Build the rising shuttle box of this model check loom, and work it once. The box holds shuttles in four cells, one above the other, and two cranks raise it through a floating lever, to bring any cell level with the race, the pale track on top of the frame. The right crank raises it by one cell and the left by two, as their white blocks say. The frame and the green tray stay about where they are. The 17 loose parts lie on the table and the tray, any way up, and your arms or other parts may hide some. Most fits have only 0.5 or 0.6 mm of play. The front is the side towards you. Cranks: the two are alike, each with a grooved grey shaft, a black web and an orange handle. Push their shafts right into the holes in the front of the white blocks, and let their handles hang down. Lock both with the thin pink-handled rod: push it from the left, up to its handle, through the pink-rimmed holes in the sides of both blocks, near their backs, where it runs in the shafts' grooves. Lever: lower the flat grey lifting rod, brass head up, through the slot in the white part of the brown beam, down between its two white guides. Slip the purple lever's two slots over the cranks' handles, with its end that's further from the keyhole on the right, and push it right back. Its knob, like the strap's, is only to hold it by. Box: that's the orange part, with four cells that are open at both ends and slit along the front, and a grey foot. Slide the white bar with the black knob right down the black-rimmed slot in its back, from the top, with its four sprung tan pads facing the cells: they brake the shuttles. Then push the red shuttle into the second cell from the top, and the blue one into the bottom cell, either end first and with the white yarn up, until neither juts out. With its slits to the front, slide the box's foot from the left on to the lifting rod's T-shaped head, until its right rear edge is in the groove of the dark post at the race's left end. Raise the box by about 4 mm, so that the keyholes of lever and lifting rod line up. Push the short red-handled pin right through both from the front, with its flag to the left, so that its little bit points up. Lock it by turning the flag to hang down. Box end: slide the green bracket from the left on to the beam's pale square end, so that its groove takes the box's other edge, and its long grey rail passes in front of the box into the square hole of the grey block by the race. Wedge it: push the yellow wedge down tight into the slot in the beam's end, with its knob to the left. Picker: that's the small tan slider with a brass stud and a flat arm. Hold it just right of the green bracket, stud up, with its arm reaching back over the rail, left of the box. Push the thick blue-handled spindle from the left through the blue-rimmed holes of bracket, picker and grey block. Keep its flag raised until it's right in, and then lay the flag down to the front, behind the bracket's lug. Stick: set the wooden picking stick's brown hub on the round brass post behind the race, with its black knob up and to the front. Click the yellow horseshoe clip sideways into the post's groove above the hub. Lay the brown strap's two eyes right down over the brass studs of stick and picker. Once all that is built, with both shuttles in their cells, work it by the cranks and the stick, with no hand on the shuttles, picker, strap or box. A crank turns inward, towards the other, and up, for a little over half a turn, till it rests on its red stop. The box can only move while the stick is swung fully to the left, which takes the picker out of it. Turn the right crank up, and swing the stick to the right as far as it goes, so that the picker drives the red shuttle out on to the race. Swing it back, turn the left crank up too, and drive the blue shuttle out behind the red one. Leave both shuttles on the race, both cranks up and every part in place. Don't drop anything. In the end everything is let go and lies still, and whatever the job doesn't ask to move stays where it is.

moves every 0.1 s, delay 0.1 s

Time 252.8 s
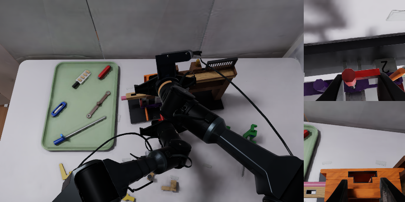C566 R504655340487570570598500518030 L504702323482570569402489486032

L498500491
L497498499
L495498503
L495497506
L495497508
L496497507
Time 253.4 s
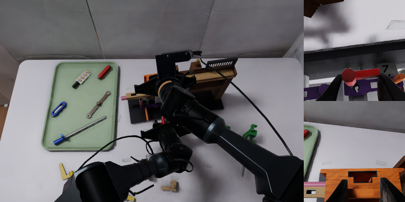C566 R504655340487570570598500518030 L505702321483570569402489487032

L497498504
L498499502
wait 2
L499498503
L499498506
L499498509
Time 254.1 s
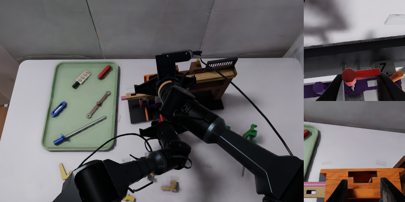C566 R504655340487570570598500518030 L504702323482570569402489485032

L499499509
L499500506
L499501503
L499500502
hold
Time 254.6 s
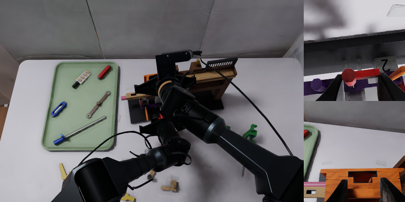C566 R504655340487570570598500518030 L504701325482570569402489485032

hold
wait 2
L498500503500500500508
L497500504
L498500505
L500501505
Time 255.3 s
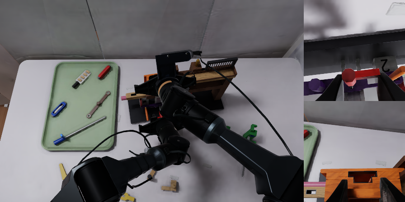C566 R504655340487570570598500518030 L503701326482570569402489485033

L501500504
L501501502
hold
hold
hold
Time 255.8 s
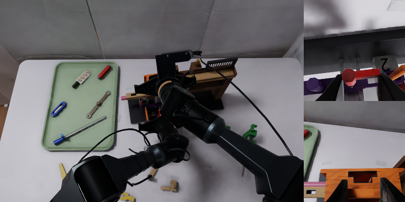C566 R504655340487570570598500518030 L503701328482570569402489485033

L499500503
L499500505
L499500506
L499499507500501500500
L499500509
L499500509
L499501509
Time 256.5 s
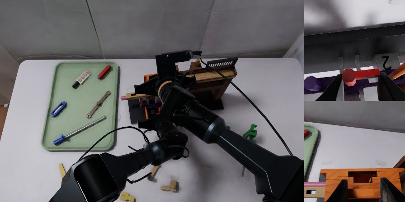C566 R504655340487570570598500518030 L502701330482570569402489485033

L499501508
L500501505
L500501502
L501501499
L502501497
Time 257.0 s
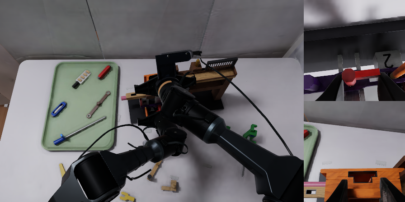C566 R504655340487570570598500518030 L502701332482570569402489486033

L502501497
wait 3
L500501499500500500517
L500501499500500500517
L500500499500500500509
hold
hold
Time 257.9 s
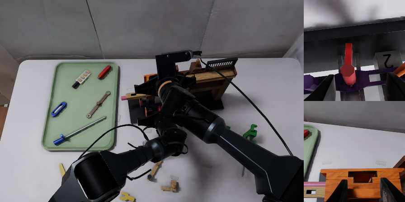C566 R504655340487570570598500518030 L502701332482570569402489486049

hold
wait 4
R500500500500500499523 L502487488
R500500500500500499523 L504474477
R502488488500500500518 L495457469500496496500
R498476474 L483445466500492493500
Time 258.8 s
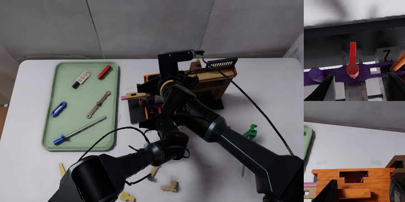C566 R506655341490571570599498516050 L504697328484570570401490486049

R509471485507494503500 L465444470499487490500
R520470501513489504500 L454446474499484488500
R524480513518483504500 L449465488496477486486
R523487518520479504500 L448482501494471485486
R519493509519477504500 L450497512492467485493
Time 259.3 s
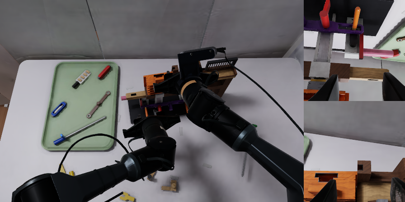C566 R517647341483562577597499523051 L492676318483573566405506469039

R515494500519476505500 L451504515492466485500
R512494487518476506500 L456506517492466485500
R510494478518475506500 L460506519493466484500
R506495466517475507500 L463506519494466484500
R504494458517475508500 L463510518494467484500
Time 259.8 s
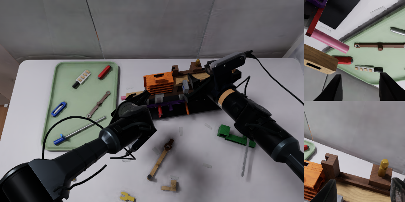C566 R531649340458543580588497548051 L474677324473583548432519429035

R500493454515478508500 L464511517494467485500
R496492453514480508500 L464511517494466484500
R492491467510485506500 L465510517494466484500
R490490482507491505500 L465509517495466484500
R490490492504494503500 L465508516496466483500
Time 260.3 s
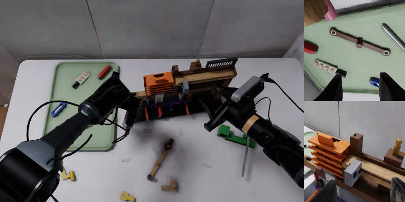C566 R535649325438527573575495566051 L459681332473592530476524406035

R491492495503496503500 L466507516496466483500
R491493496502497503500 L466507517496467483500
R490492496502497503500 L466506517497467483500
R491492496502497503500 L465506518498467482500
R491493496502497503500 L465506519498467482500
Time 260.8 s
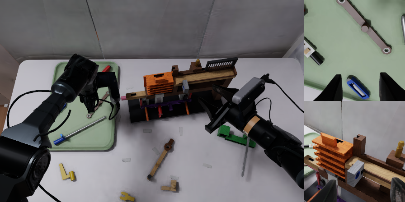C566 R535649324437526573574494567051 L443684340484597517526521406035

R491493496502497503500 L465507522499467481500
R490493496502497503500 L464509524499467481500
R491493496502497503500 L466519532500469482500
R491493496502497503500 L467527539501471483500
R490493496502497503500 L474531536501477486500
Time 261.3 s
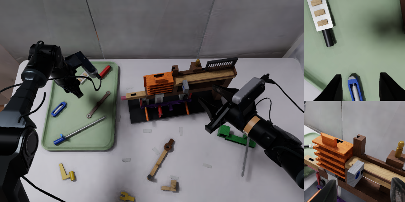C566 R535649324437526573574494567051 L427689351500599513569509428035

R491493496502497503500 L479531529501482488500
R491493496502497503500 L489526519501489492500
R491493496502497503500 L497521513502494495500
R491492497502497503500 L501511510502497497500
R491493497502497503500 L501503508503498498500
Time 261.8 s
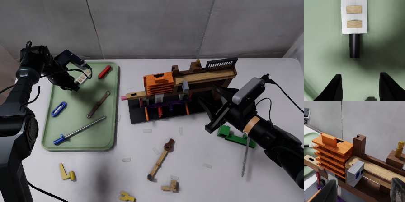C566 R535649324437526573574494567051 L420702358508599512582500442035

R492493497502497503500 L500498506503498498500
R492494497502498502500 L500497506503498498500
R492494497501498502500 L501497505502498498500
R493495498501498502500 L501497504
R494496498 L500497504
